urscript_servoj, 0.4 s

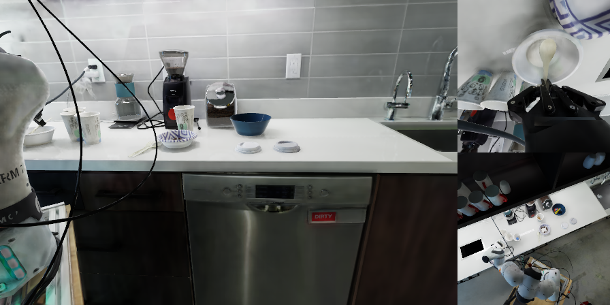R joints 110 27 -20 -108 -31 144 85, 47 691 78, 43 25 -87, -52 85 -1, 10. Camera 141 -564 297, 51 79 -34, 84 -55 -3
servoj([1.9189, 0.4742, -0.3450, -1.8901, -0.5332, 2.5136, 1.4913])
rq_move(226)

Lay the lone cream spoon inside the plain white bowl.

servoj([1.9211, 0.5162, -0.3672, -1.8873, -0.5676, 2.5699, 1.5218])
rq_move(255)
